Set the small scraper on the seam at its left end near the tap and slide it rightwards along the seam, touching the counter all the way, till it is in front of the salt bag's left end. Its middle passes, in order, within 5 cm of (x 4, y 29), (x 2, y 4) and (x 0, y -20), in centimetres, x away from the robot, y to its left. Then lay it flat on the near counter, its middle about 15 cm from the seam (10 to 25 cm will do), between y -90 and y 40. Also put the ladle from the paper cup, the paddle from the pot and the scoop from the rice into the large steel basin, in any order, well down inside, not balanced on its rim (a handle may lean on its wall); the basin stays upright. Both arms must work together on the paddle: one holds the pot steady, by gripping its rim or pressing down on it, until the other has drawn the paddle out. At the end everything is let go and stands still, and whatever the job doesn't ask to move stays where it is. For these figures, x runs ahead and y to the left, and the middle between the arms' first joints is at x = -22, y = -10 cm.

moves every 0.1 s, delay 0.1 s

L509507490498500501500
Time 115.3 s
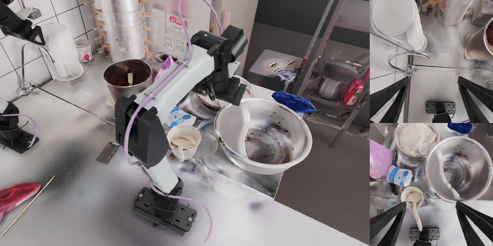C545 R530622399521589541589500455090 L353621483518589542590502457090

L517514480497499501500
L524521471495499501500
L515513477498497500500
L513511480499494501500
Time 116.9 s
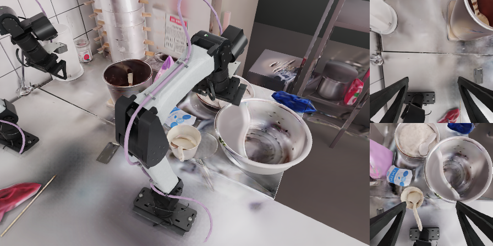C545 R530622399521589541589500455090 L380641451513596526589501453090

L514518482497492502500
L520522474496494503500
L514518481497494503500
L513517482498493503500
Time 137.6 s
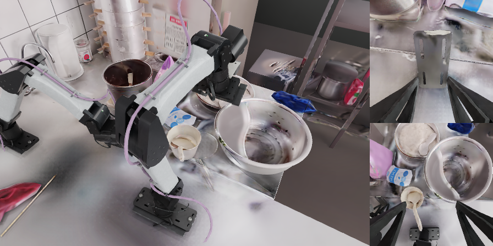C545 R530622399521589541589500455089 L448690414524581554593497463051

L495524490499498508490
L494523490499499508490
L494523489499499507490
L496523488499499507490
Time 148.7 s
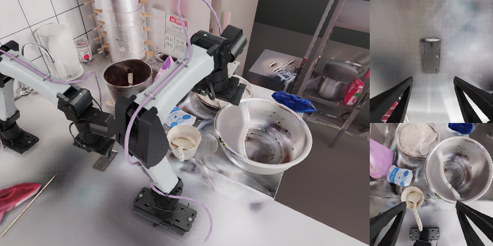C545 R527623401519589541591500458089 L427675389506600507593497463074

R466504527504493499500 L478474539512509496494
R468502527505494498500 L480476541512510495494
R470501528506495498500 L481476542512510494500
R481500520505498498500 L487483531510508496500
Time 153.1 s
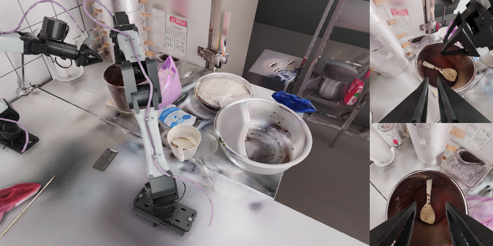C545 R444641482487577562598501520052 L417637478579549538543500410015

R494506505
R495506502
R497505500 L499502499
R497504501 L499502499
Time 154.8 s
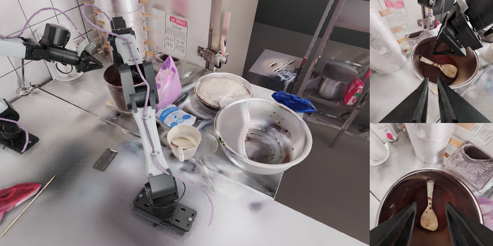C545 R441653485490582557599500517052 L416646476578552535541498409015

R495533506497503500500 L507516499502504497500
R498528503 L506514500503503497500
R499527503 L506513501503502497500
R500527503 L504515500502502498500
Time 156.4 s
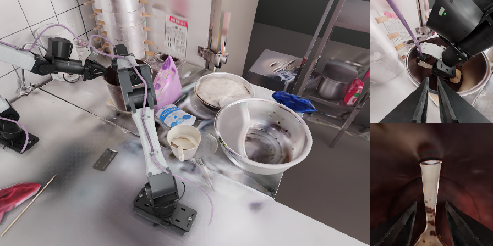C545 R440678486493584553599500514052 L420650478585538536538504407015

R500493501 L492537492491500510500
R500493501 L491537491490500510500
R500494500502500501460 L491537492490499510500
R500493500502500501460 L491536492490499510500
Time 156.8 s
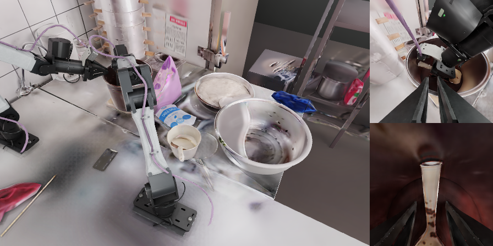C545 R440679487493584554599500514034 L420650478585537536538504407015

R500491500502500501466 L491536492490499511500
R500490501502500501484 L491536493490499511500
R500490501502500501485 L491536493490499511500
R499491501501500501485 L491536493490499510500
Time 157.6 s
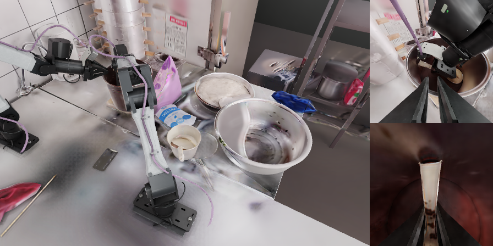C545 R440677486492583555599500514015 L420650478586537536538504407015

R499498500 L491535492490499511500
L491536492490499511500
L491535493490499511500
L490535493490499511500
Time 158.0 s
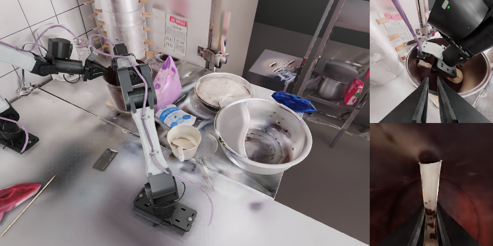C545 R440676487492583555599500514015 L420650478586537536538504407015

L490536493490499511500
R500492500501500500490 L491535493490499511500
R500484500 L491535493490499511500
R500471501505500500490 L491536493490499511500
R500459501508500501490 L490535493490499511500
R499450501510500501490 L490536493490499511500
R500449500511500501490 L490536493490499511500
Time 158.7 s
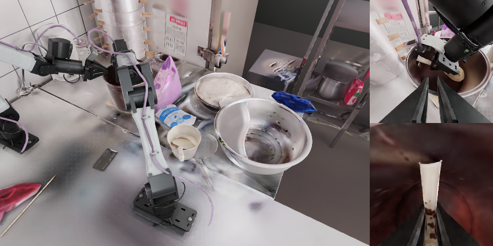C545 R440666487490579560599502514015 L420650478586537536538504407015

R501455499509500499490 L491535493490499511500
R502461497507500498490 L491536493490499511500
R502469497505500498490 L491535493490499511500
R502466497504500498490 L490535493490499511500
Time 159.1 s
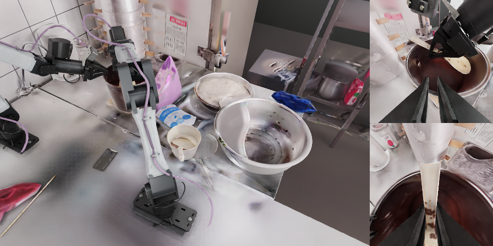C545 R440651486489573567599503514015 L420650478586537536538504407015

R502458497505500498490 L490536493490499511500
R502456497506500498490 L491535493490499511500
R504454493507500498490 L491535493490499511500
R506455491506500498490 L491535493490499511500
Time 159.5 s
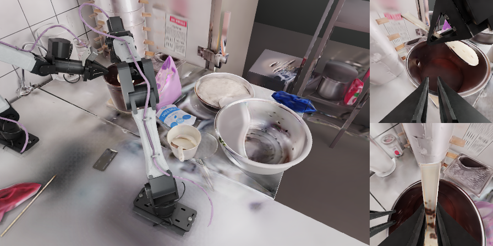C545 R440639486488569571599503514015 L420650478586537536538504407015

R506465492505500497490 L491535493490499511500
R513474484502504497490 L491535493490499511500
R520485474499508497490 L490535493490499511500
R523493469496510497490 L490535493490499511500
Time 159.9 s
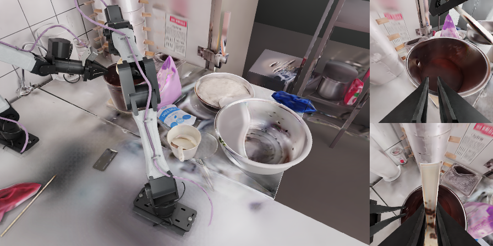C545 R442627481489566575599503512015 L420650478586537536538504407015

R526500466495511497490 L490536493490499511500
R528505466495512498490 L491536493490499511500
R530512464493513498490 L491535493490499511500
R524511474494511498490 L491535493490499511500
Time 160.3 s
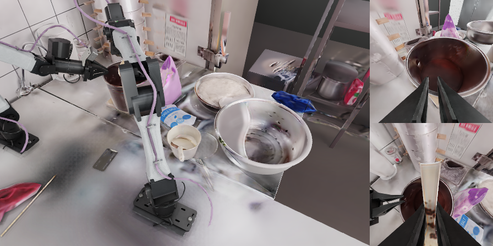C545 R449625469497569573600502503015 L420650478586537536538504407015

R525508476495512498490 L490535493490499511500
R529510473495513498490 L490536493490499511500
R534513466493514497490 L490535493490499511500
R529510474495511497490 L491536493490499511500
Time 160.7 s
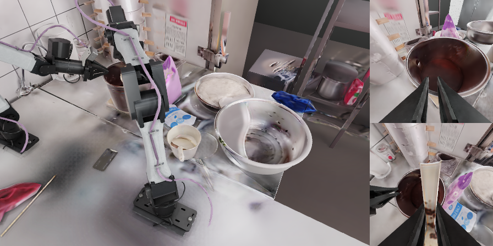C545 R455625460503571570600503493015 L420650478586537536538504407015

R531508476495512497490 L491535493490499511500
R536511477494513497490 L491535493490499511500
R543516472492515497490 L491535493490499511500
R535514480494512497490 L491536493490499511500
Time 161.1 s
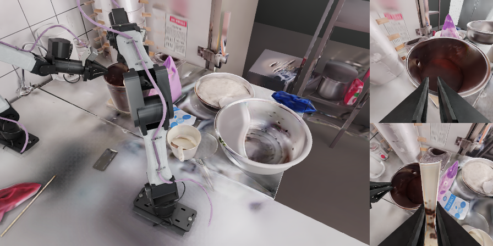C545 R464625451510573567598503482015 L420650478586537536538504407015

R536513481494511498490 L490529493490499511500
R538514482494510498490 L490523493490499511500
R546517479492511499490 L490517493490499511500
R549518479492510500490 L491511493491499510500
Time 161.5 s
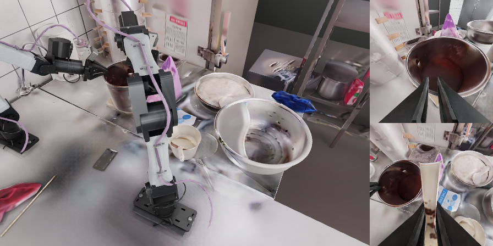C545 R474626446516575564596503474015 L420651478585539536538503407015

R547517482492509501490 L491505493492499509500
R545519484492508501490 L492500494493499508500
R531518489492505500490 L493499495495499506500
R531519489492504500490 L494493497496499504500
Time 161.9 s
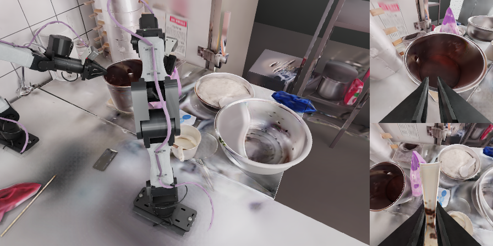C545 R489627441521578560592504462015 L418651476582546533538500407015

R534519489492504500490 L494487498498499503500
R542520486491505501490 L495482498
R535517489492504500490 L497481499
R532517489492503500490 L497477500
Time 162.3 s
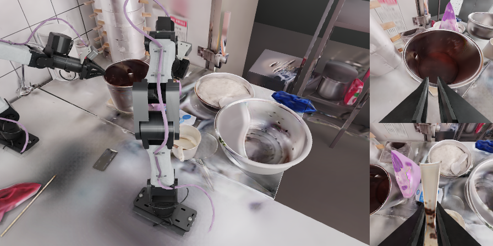C545 R501629438524580555589505455015 L417651475580551531538498407015

R533518488492503501490 L498472501502499498500
R539520485491504502490 L498468501503500497500
R533518487492503501490 L499467503504500496500
R531518488492502501490 L498466503505500496500
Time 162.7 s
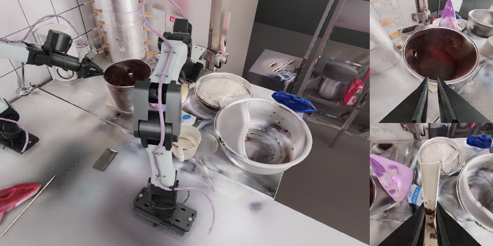C545 R512631435526582551586505449015 L416649474579553530538497407015

R533520488491502502490 L497466502505500496500
R539521486491504502490 L496464501505500496500
R533521489491504502490 L498465502505500495500
R531522491491503502490 L497464501505500495500
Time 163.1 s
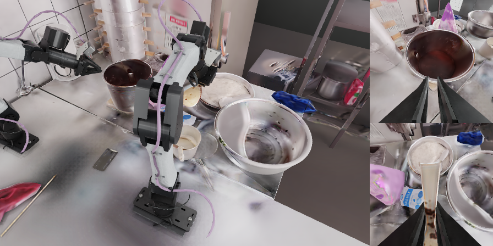C545 R524632431529583547582504443015 L414645474579553531538497408015

R534524492490503503490 L495465501505500495500
R541523491490504504490 L493462500505500495500
R535518492491503503490 L495464500505501495500
R533517493492502503490 L497465499504501495500
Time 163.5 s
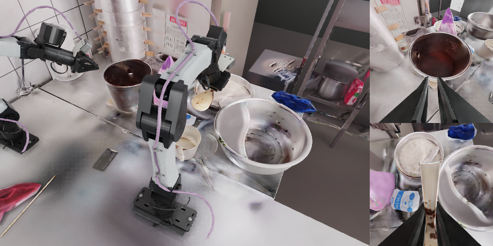C545 R535635428530586541578503437015 L412641473579553532539497408015

R534518492492503503490 L497468498504502496500
R540521491492504504490 L496469498504501496500
R533520492492503503490 L497470499505501495500
R531524493492503504490 L496469499505501495500
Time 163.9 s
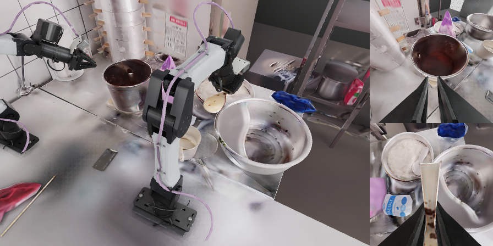C545 R547638425531588536573502432015 L410639472578554532539497408015

R532526494492503504490 L496468499505501495500
R537529494492504505490 L495466499505501495500
R540536492492505505490 L495465498505502494500
R538540493493504505490 L494465497505502494500
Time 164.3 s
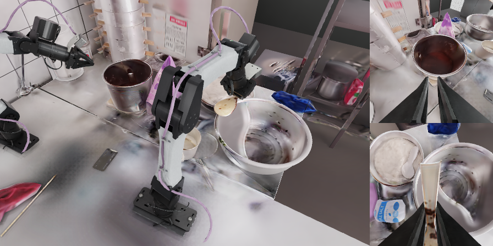C545 R556642423531590531569501428015 L408636472578553532539497408015

R536542495494503504490 L494466497504502495500
R527532500496501503490 L497469497504502495500
R526535502497501502490 L496469497505502495500
R526538503497501502490 L495469496505502495500
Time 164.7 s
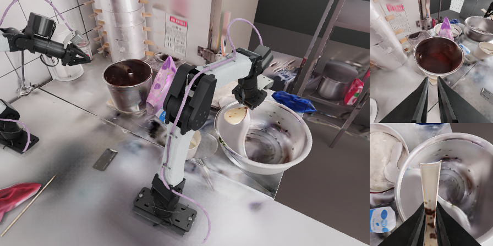C545 R565651421529592527566501425015 L406633471579553531539497408015

R531546502497502503490 L493467496505501495500
R525543499496502504490 L496467497505501495500
R521546499496501504490 L495467497505501495500
R518548500497500503490 L493468496505502495500
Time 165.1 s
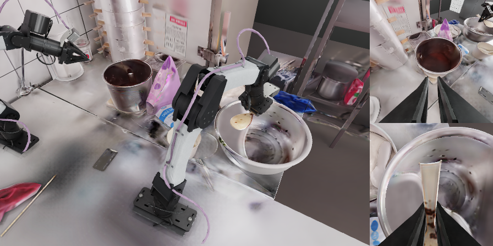C545 R571660421529593524563501423015 L405631471579553532539497408015

R516548500497500503490 L492468496504502496500
R512556497496500504490 L492466495505502495500
R507556496496500503490 L493466494505502495500
R505552496497499503490 L493469494505502495500
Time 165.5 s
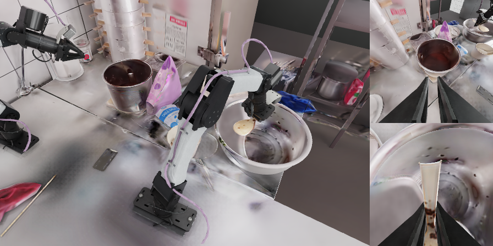C545 R574671422529593524563501422015 L402627470579553532539497408015

R504540497497499502490 L495472495504502496500
R505536498497499502490 L496473496504502496500
R503534497497499502490 L497473496504502496500
R501537495496499503490 L496474496505501496500
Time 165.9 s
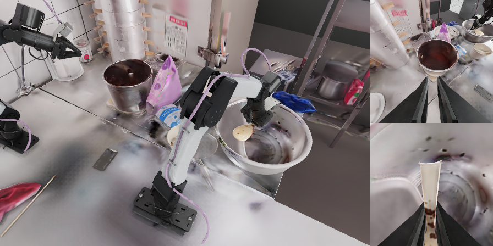C545 R575675423530592525563501422015 L401625469579553531539496408015

R500539493496499504490 L497474496505501495500
R500537493496499504490 L497474497505501495500
R500535493496499504490 L497474498505501495500
R500533493496499504490 L497473498505501495500
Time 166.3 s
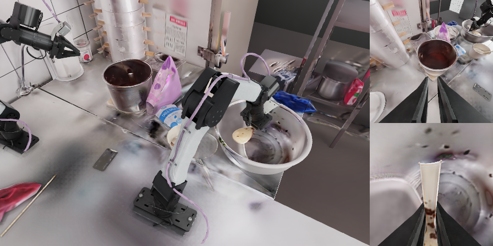C545 R576679423530592525563501422015 L399624469578553531539496408015

R499533493496499504490 L498473497506502495500
R498532492495499504490 L498474497506502495500
R498530492495499504490 L499475497506502495500
R498528492495499504490 L499476498505501495500
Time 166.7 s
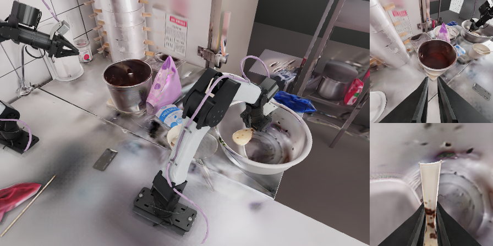C545 R576681423530592526563501422015 L399623469579553531539496408015

R498527492495499504490 L500476498505501495500
R497527491495499504490 L500476498505501495500
R497527491495499504530 L500479498505501495500
R497523491495500504530 L500487499503501497500
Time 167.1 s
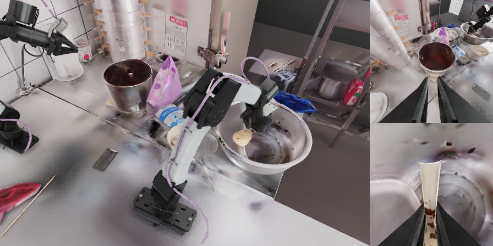C545 R576684422529593524563501423020 L399619468580550533538498408015

R499513494497500503524 L501495500
R500503497 L501499502
L501501502
L501501502
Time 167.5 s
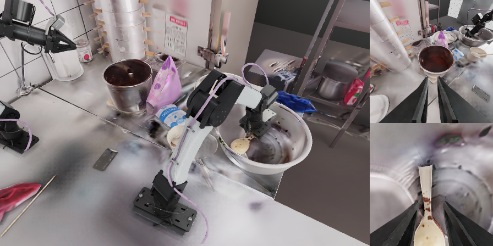C545 R575688421527594522563500423044 L399617468581548533538499407015

L501501502
L501501502
hold
hold
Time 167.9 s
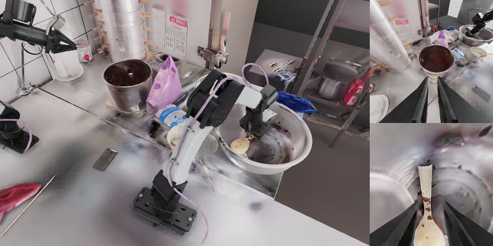C545 R575688421526594522563500423044 L399618468581549532538498407015

hold
hold
R501498502
R501498502
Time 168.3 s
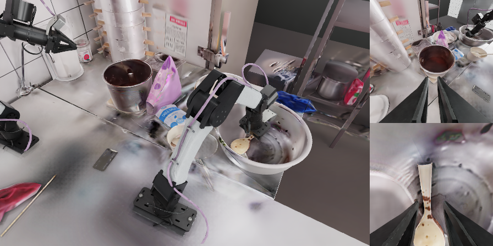C545 R575688421526594521563500423044 L399617468581548532538499407015

R501498502
R501498502
R501498502
R501498502
R501498501
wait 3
R500490500
R500481500
R500463500
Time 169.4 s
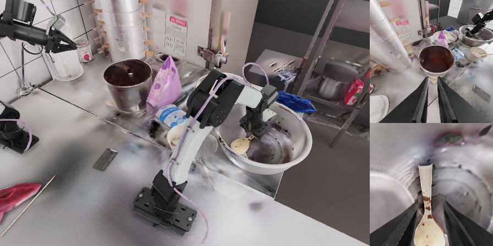C545 R575687421526594521563500423044 L399617468581548533538499407015

R499448500
R497434503502502496500
R494426506503504494500
R490426509504507492500
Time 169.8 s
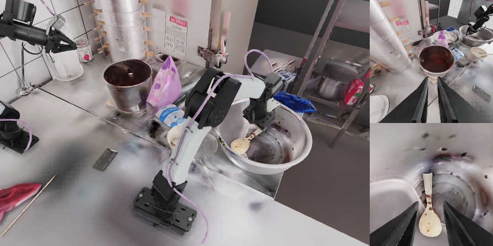C545 R577670423529593524562501422044 L399617468581548533538499407015

R487429514505509491500
R485442520505510490500
R486451524505512489500
R487471529504512489500
